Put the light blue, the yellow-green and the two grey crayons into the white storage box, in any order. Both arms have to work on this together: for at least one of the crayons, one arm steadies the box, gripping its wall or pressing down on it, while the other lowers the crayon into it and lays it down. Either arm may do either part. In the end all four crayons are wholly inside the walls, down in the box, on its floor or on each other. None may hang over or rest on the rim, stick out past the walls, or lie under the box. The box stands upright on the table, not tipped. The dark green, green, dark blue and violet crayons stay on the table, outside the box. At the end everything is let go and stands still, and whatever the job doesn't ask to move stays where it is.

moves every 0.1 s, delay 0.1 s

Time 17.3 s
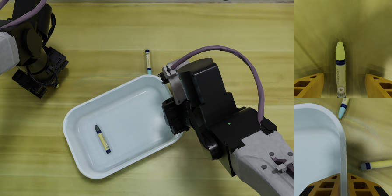C575 R509650289468586539590515542005 L436660308485599506553503585048

L500500500500500500460
L500500500500501500475
L500500500500501500490
L500499500500501500491
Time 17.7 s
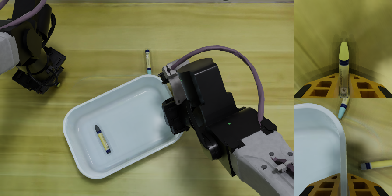C575 R509650289468586539590515542005 L436660308485599506553503585010

L500499500500501500491
L500484505500502500491
L500469510500503500491
L503453504502511500491
L507442499505519499491
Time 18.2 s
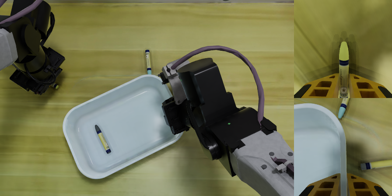C575 R509650289468586539590515542005 L436657307485599502554506584010

L515438486506525499491
L522439482507527499491
L528451478506527499491
L531465474503526499491
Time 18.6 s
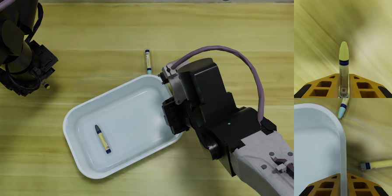C575 R509650289468586539590514542005 L439640301487599508569503572010

L527476474501522500491
L529483472500521500491
L531486470501521500491
L530488471501519500491
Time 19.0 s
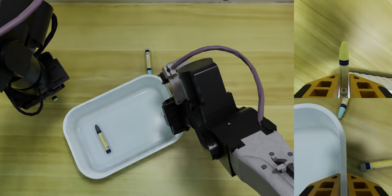C575 R509650289468586539590514542005 L448634293489599512584503555010

L531492472501519500491
L534496473501519500491
L532498475501518500491
L533502480501518499491
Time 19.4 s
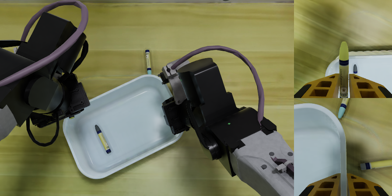C575 R509650289468586539590514542005 L459633284492599513593503537010

L534507483502518499491
L533509486502517499491
L529518489501518499491
L526526493500518500491
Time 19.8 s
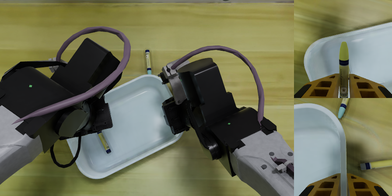C575 R509650289468586539590514542005 L469637279495599516598502520010

L522529493499518501491
L516530493498516502491
L512526496499514501491
L509524496499513501491
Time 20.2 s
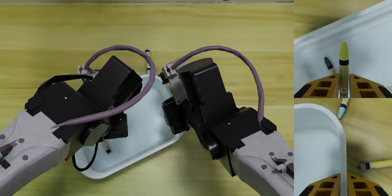C575 R509650289468586539590514542005 L476647278498599517600501506010

L508520495499512501491
L507513495499510501491
L506511496500507500491
L505509497500505500491
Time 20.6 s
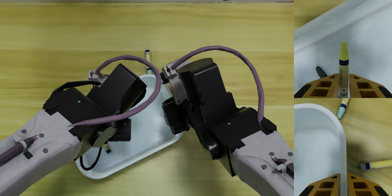C575 R509650289468586539590514542005 L477653278498599516600502498010

L504510496500504500491
L504509496499504501491
L505508496499504501491
L505508497500504500491
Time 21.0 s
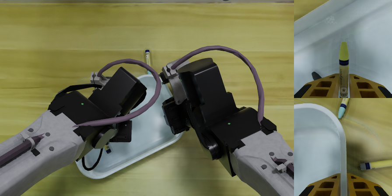C575 R509650289468586539590514542005 L477657278498599516600502498010

L505507497500504500491
L504505496500504500491
L504502497500503500491
L505500497500503500491
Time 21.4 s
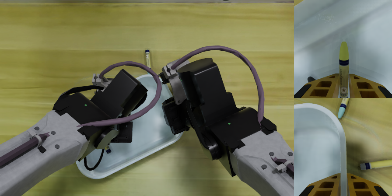C575 R509650289468586539590514542005 L477659278498599516600502497010

L505500497500503500491
L505500497500503500491
L505499498500503500491
L504499498
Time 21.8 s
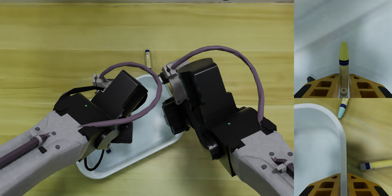C575 R509650289468586539590514542005 L477659278498599516600502497010

L503499499
L503499499
hold
hold
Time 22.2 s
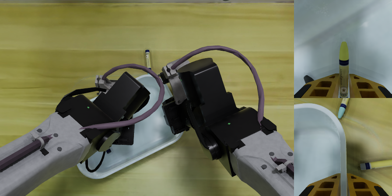C575 R509650289468586539590514542005 L478659277498599516600502495010

hold
L501499501500500500514
L501500501500500500512
L500499501500500500509
L500499502
L500498502
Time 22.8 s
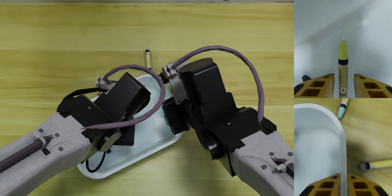C575 R509650289468586539590514542005 L478659277499599516600502494021

L500498502
L502489505
L505480508
R500500500500500500540 L508467513
R500500500500500500540 L509459515502500498500
R495499498499499503525 L507468513503500497500
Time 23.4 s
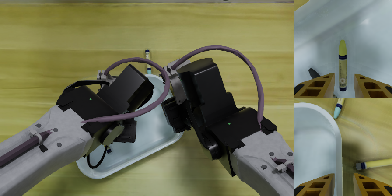C575 R511650290472587541590509542032 L479654278496599513600504494021

R490499495497499506500 L508467517502498497500
R490499495497499507500 L507464519500497498500
R490499495497499507500 L507471519500497498500
R489485500497500506500 L508481527499496498527
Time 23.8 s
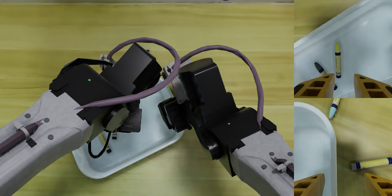C575 R511650290473587541590508542045 L483642282498599514600503494021

R488471506497501505500 L507488532496495500527
R488468513501501504500 L506492527498496499512
R493456520505504504500 L506496527499497499500
R504454514503507502500 L506499526498497499500
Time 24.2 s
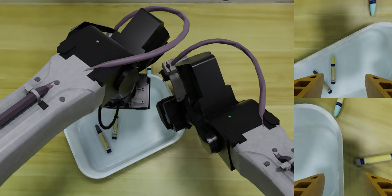C575 R511647289473590536591511540045 L486638290498599511600503497047

R510449515504509501500 L507501531497496499500
R518447520507511501500 L506503531496496500500
R529451521507512500500 L508502531497496499500
R534458518506512498500 L508503531497496499500
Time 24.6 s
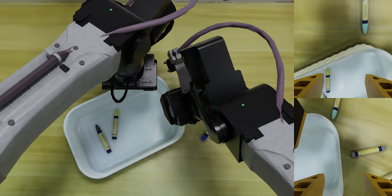C575 R514638289477592533593511534045 L489639299497600507600503499047

R537463517506512498500 L508504530497496499500
R540466516506511498500 L508507531497496499500
R542469515506510497500 L507508530497496499500
R542471515505509496500 L506510529497496499500
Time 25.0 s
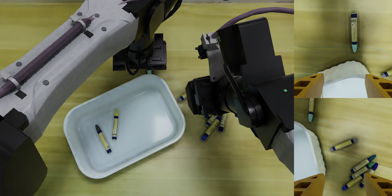C575 R527632291484593533598509520045 L494641309498600504600502502047

R543472515505508496500 L506511529497496499500
R543473515505508496500 L506512528497496499500
R540478514504507495500 L504514524497496500500
R535482513503506495500 L501514519498496500500
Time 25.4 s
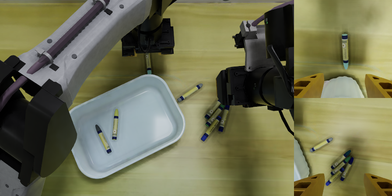C575 R541628293491594533599507508045 L498644318498600501600502504047

R531485512503505496500 L500512515499497500500
R527487511502504496500 L498510512499497499500
R521487510503503496500 L497507510499497499500
R517488510503503497500 L495508507498497500500
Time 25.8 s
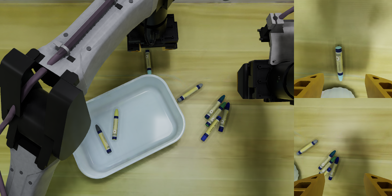C575 R549626295495595532600504501045 L500648322498600500600502505047

R516489509503503497500 L495508505499497500500
R516489509502503497500 L495509504499497500500
R515489508502503497500 L494510502498497500500
R515489509503503497500 L494512502498497501500
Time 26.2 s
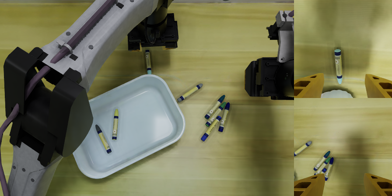C575 R553626295497595531600504498045 L500649322498600500600502505047

R515489509503503497500 L494513502498497501500
R514489508503503497500 L494514502499497501500
R511489508503502497500 L494512502499497500500
R508489508503501497500 L493511500498497501500
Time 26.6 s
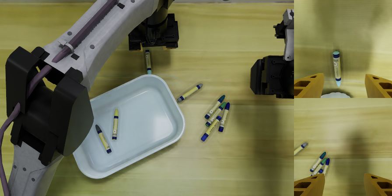C575 R555626295499595531600503495045 L500650323499600500600501505047

R507489508503500497500 L493508500498497501500
R507489508503500498500 L493507500498497501500
R506489507503500498500 L493507500498497501500
R505491506503500498500 L493507501498497501500
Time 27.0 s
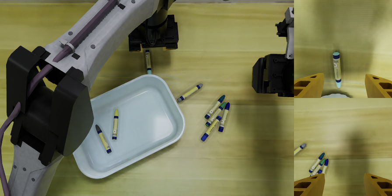C575 R556625296500595531600502495045 L500650323498600500600502505047

R503495503 L493507500498498501500
R502498501 L495506500
R501499501 L497505499
L499503499
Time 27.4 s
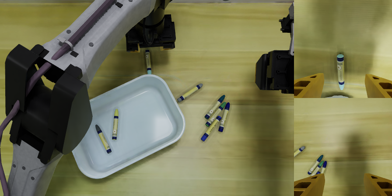C575 R557624297501595533600500495045 L499652323498600499600502507047

hold
hold
hold
L498506495
L497511491
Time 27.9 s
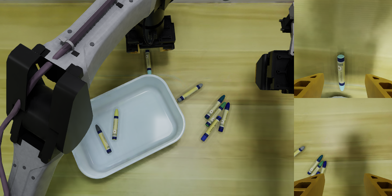C575 R557624297501595533600500495045 L498653323497600498600503507047

L496508489
L499495493504499498500
L500500500500500500500
L500500500500500500500
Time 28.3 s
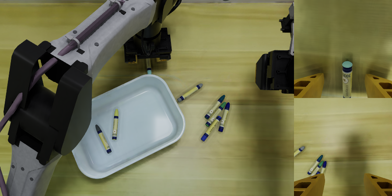C575 R557624297501594533600500495045 L496660319496600495600505507047

L503499503
L503499503
L502499502
L502499503501501500460
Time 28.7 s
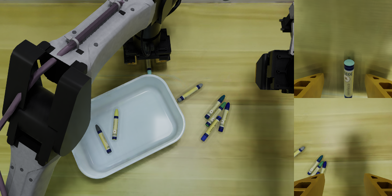C575 R557624297501594533600500495045 L496660319495600494600505508047

L502499502501501500460
L502499503501501500476
L502499503501501500490
L502499503501501500491
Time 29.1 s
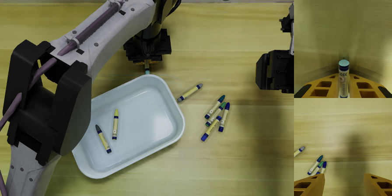C575 R557624297501594533600500495045 L496660319496600494600505508010

L502499503501500500491
L499484508
L497469513
L487452508502506499491
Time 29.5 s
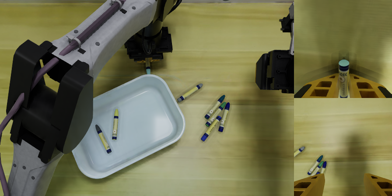C575 R557624297501594533600500495045 L497659320495600493600505508009

L478442504504513498491
L475447487504517498491
L480445479507518496491
L483449469507518497491
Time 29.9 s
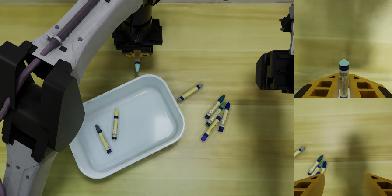C575 R557624297501594533600500495045 L491649318494599490600505499009

L486463464506518498491
L488476460504518499491
L491482455503518499491
L496484468503514499491
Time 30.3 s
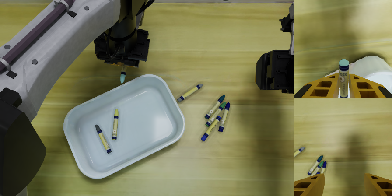C575 R557624297501594533600500495045 L485640307496600494599503484009

L499486467504514499491
L501492464504515498491
L500494454503517499491
L501492467504513498491
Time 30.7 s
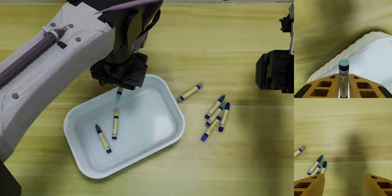C575 R557624297501594533600500495045 L484640296496600495596503471009

L503498470504513498491
L505507468504514498491
L506514460502516499491
L504506471502512499491
